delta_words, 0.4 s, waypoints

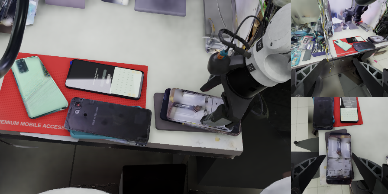R 198 663 399, -37 93 6, 16 0 99, 81. L -244 557 240, 25 59 77, 95 -1 -30, 82. Camera 711, 10 85 52, 99 -12 0

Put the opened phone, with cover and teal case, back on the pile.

R left 159 down 3 near 23 cw 1 open 1
